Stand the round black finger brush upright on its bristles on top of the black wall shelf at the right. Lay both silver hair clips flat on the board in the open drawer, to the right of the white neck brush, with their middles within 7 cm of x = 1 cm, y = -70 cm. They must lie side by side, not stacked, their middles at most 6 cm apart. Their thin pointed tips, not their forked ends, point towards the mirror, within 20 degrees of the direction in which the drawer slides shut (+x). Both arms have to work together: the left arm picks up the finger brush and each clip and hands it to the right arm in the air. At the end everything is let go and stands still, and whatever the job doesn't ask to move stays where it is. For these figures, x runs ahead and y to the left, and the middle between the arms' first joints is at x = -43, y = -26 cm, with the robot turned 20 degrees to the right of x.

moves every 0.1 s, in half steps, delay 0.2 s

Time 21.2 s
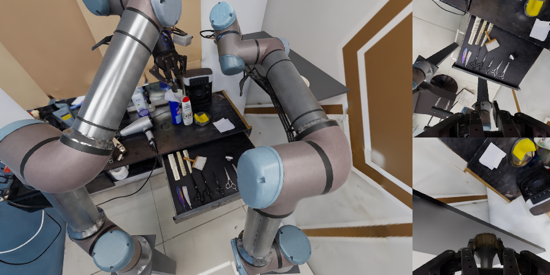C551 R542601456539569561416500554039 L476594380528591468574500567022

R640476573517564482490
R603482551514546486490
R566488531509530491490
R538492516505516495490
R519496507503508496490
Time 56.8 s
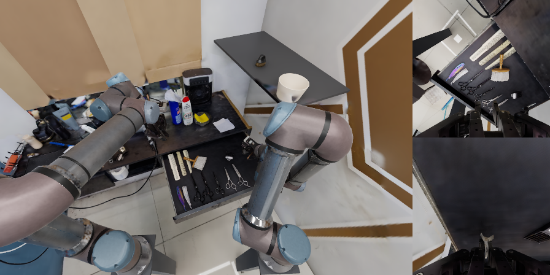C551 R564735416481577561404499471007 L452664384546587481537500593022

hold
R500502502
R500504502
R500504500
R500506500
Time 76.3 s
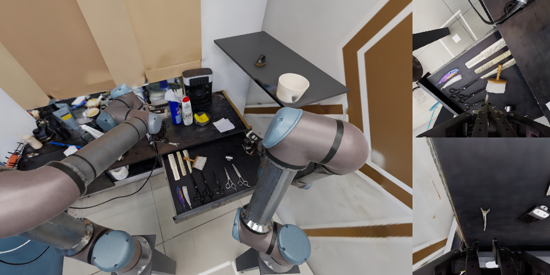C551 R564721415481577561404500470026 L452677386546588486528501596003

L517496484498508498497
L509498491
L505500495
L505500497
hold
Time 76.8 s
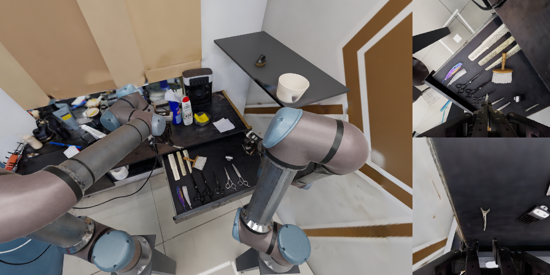C551 R564721415481577561404500470026 L458675382546587482537500593003

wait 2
R488494502500496500500
R450480506500488500500
R395456510500472500500
R326426509500456500500
R260394497500440500500
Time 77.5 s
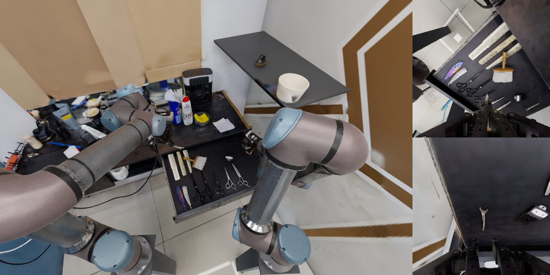C551 R563720415480577561405500469026 L458675381546586481537500593003

R295408492500448500500
R256384468500438500500
R319412468500454500500
R275386438500444500500
R240360401500434500500
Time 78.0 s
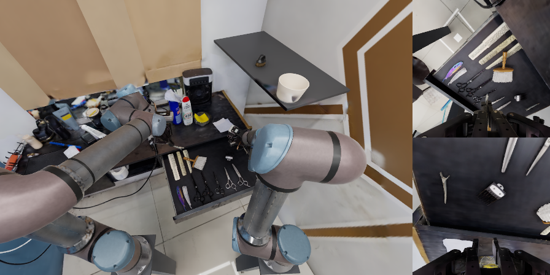C551 R533707414465577553416500445026 L458675381547586481537500593003

R285382412500446500500
R265362374500438500500
R329398400500454500500
R318384370502450500500
R323378351502448500500
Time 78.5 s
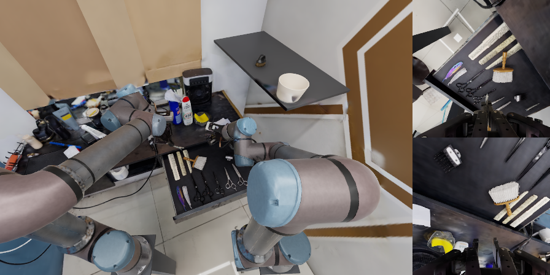C551 R499689403451577541436500423026 L458675381546587481537500593003

R361402377500458500500
R376406375500462500500
R407428398500470500500
R436450427500480502500
R461468453500486502500
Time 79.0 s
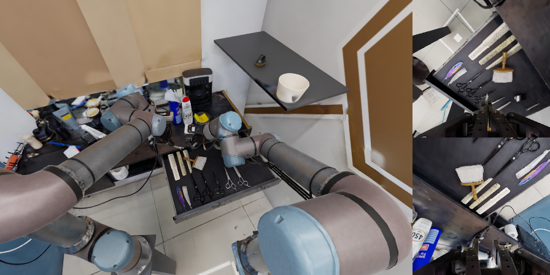C551 R476674384443577528456500410026 L458675381546587481537500593003

R480482475500492502500
R490490488
R495494495
R496496497
R498496500
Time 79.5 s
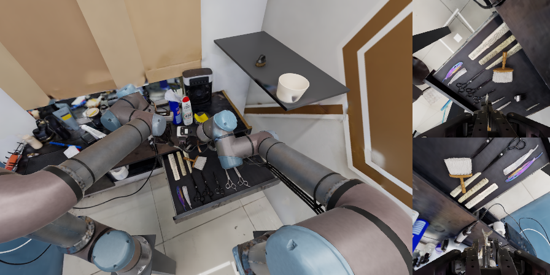C551 R470669377440577524462499407026 L458675381546587481537500593003

hold
hold
hold
hold
hold
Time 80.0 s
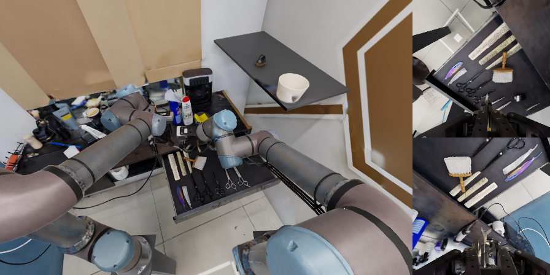C551 R469668377440576523463499407026 L458675381546587481537500593003

R491516505
R470542513
R459558518
R463552515
R474538510
R485522506
R493512503
R498508502
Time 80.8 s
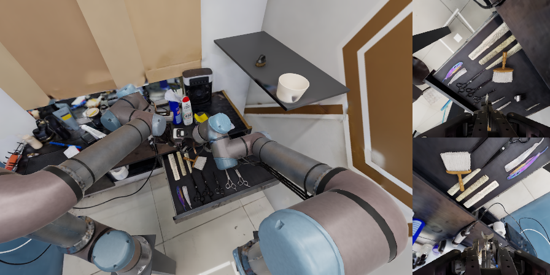C551 R465674378440576524463499407026 L458675381546587481537500593003

R500504502
hold
hold
R500500500500500498474
R500500500500500498474
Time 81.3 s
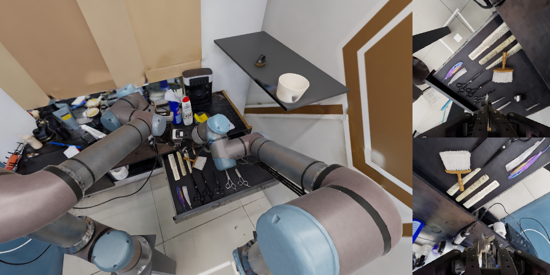C551 R464676379440576524463499407026 L458675381546587481537500593003

R500498498500500500475
hold
R500498498500500500487
R502498500500500500493
R502498500500500500493
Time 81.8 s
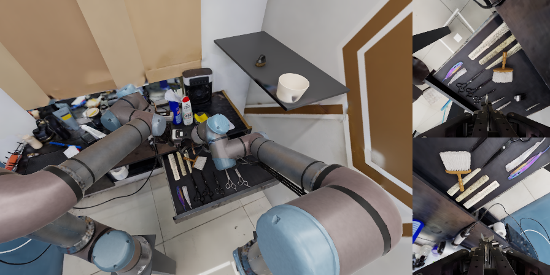C551 R464676379440577524463500407007 L458675381546587481537500593003

R500500500500500500493
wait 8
L498500500502500500519
L498500502502500500519
L498500502502500500519
L498500502500500500519
L483466507500500500506
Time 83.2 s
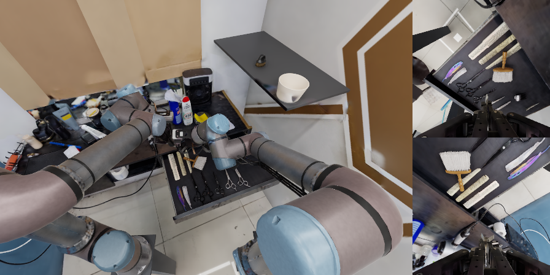C551 R464676379440577524463500407007 L458675381547587481537500593009

L466436513
L463428515
L465430515
L474448510
L483464507
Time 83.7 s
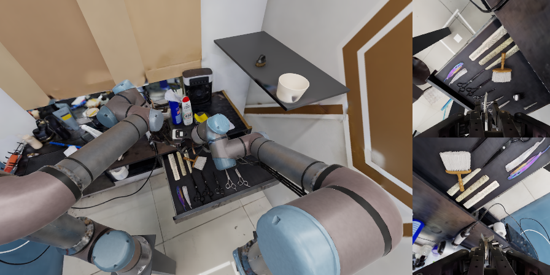C551 R464676379440577524463500407007 L455670382546587481537500593022

L489478504
L493488503
L498492502
L498496502
hold
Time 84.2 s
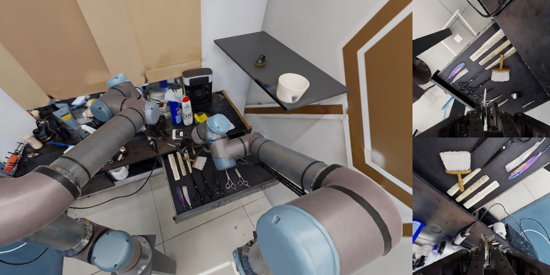C551 R464676379440577524463500407007 L453665383546587481537500593022

hold
R510508512500504500493
R538532544500514500493
R583568590500528500493
R639610633500544500493
R699648667500560500493
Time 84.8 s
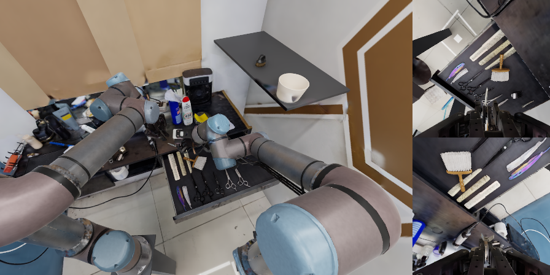C551 R465677381441577525461500408007 L452664384546587481537500593022

R673626636500552500493
R715644639500562500493
R663608594500546500493
R710628596500556500493
R750642586500566500493
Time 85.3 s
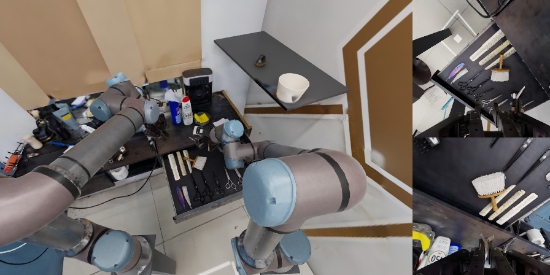C551 R490695402449577539438500421007 L452664384546587482537500593022

R710616565500554500493
R739624552500562500493
R744620530500564500493
R694594518500552500493
R692588504500552500493
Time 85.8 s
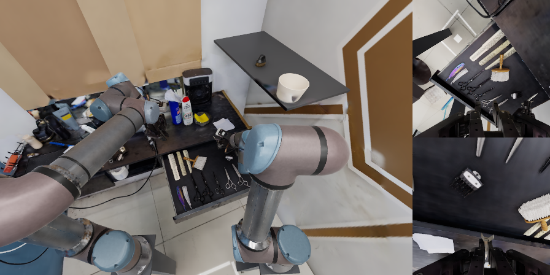C551 R522714414463577553418500443007 L452664384546587482537500593022

R669576492500546500493
R638560487500538500493
R597542489500526500493
R560524491500516500493
R531514495500508500493
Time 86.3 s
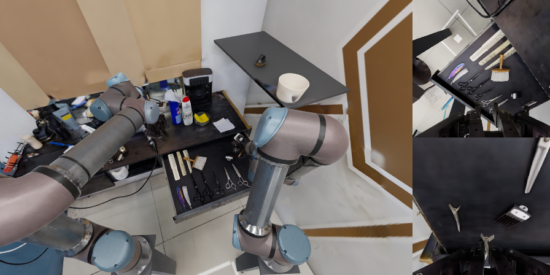C551 R550727415478577560406500466007 L452664384546587482537500593022

R515506496
R509504497
R504502499
hold
hold
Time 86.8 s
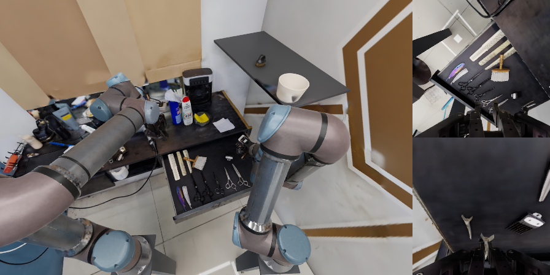C551 R555729414481576562404500471007 L452664384546587481537500593022

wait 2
R498514500
R498540500
R498552500
R498546502
R500532502
R500518502
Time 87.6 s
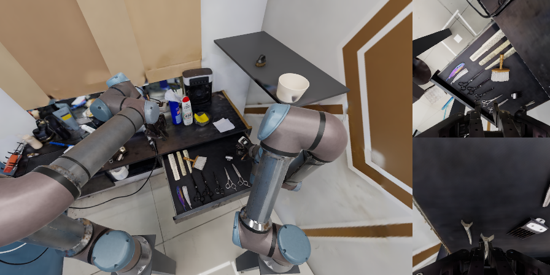C551 R556733414481577561404500471007 L452664384546587481537500593022

R500508502
hold
hold
R500502502
R500504502
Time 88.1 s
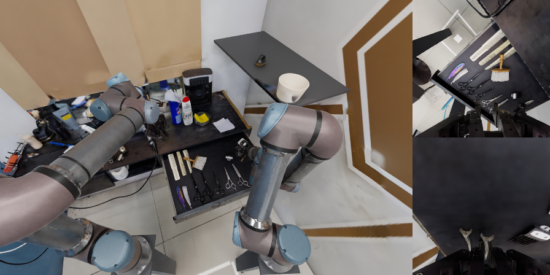C551 R556736414481577561404500471007 L452664384546587481537500593022

R500506500
R500506500
R498506500
R498506500
R500508500
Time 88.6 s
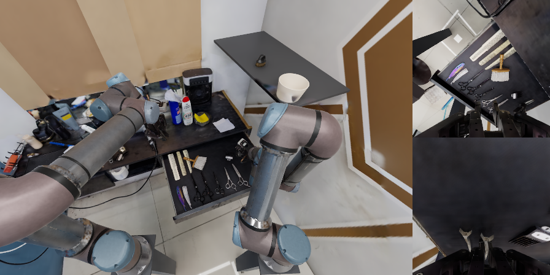C551 R556737414481576562404500471007 L452664384546587481537500593022

R500508500
R500508500
R500508500
R500508500
R500508500
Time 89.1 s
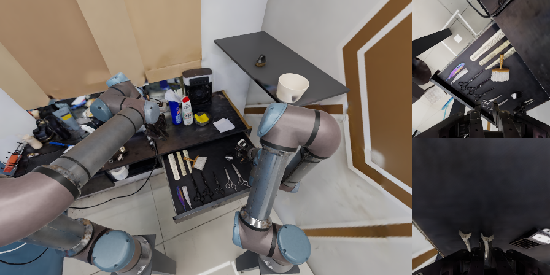C551 R556738414481576562404500471007 L452664384546587481537500593022

R500508500
R500508500
R500508498
R500508498
R500500500
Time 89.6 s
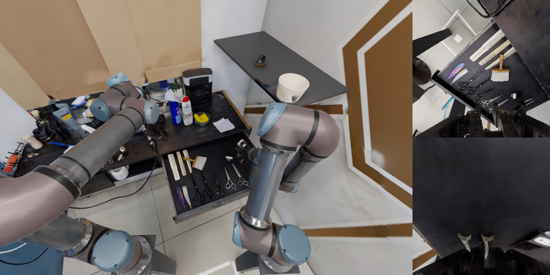C551 R556739415481576562404500471007 L452664384546587481537500593022

hold
hold
R500496498
R500494498
R500492498
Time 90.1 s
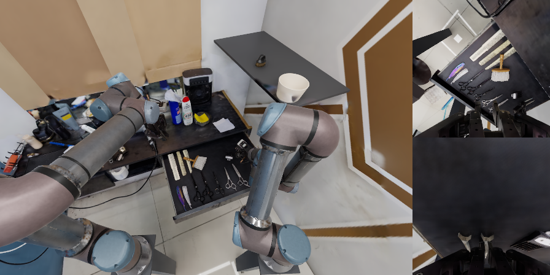C551 R556739415481576562404500471007 L452664384546587481537500593022

R500492498
R500494498502500500514
R498496498502500500507
R500496498502500500507
R500496500500500500507
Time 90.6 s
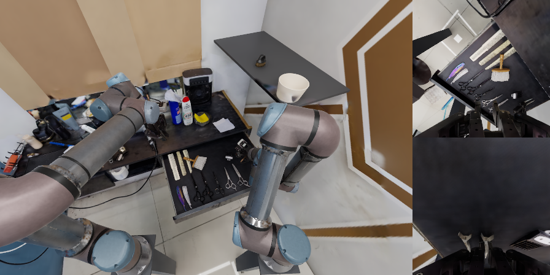C551 R556738415481576562404500471007 L452664384546587481537500593022

R500496498
hold
R504452490
R506408485
R510366477500500500532
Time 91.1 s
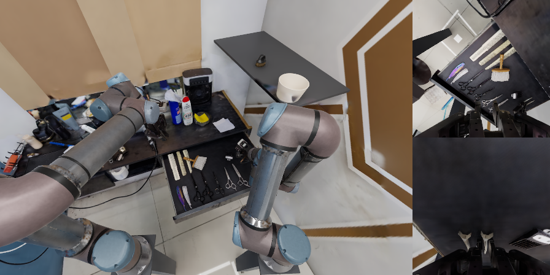C551 R555738414481576562404500471013 L452664384546587481537500593022

R511338471500500500532
R510360473500500500532
R507388479500500500532
R504426485500500500518
R502454490
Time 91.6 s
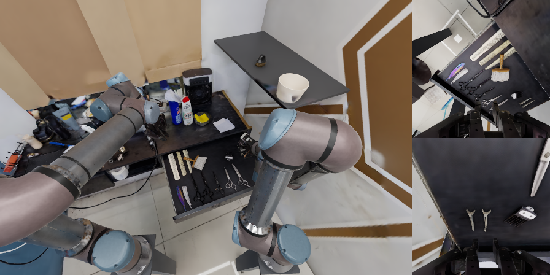C551 R557719412481576562404500471034 L452664384546587481537500593022

R501474494
R501486496
R500494498
hold
hold
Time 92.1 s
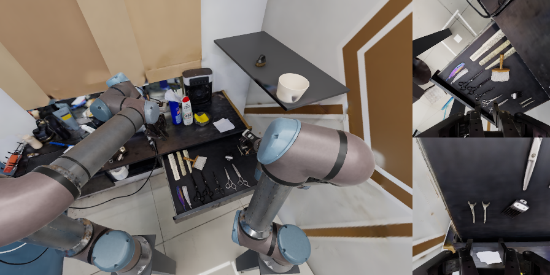C551 R557712410481576562404500471045 L452664384546587481537500593022

hold
hold
hold
hold
hold
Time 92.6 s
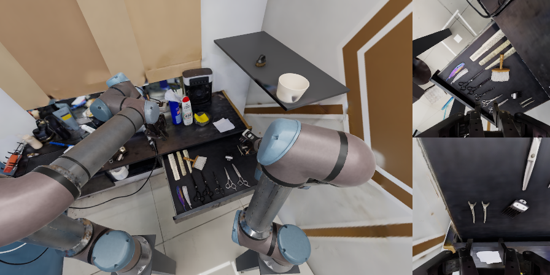C551 R557712410481576562404500471045 L452664384546587481537500593022

hold
hold
hold
hold
hold
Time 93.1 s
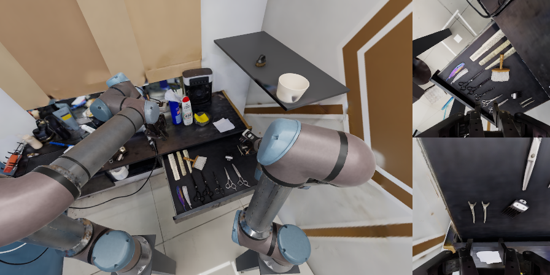C551 R557712410481576562404500471045 L452664384546587481537500593022

hold
hold
hold
hold
hold
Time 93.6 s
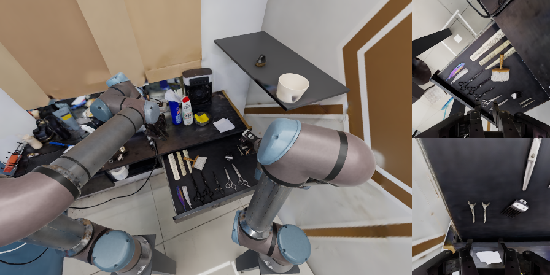C551 R557712410481576562404500471045 L452664384546587481537500593022

done
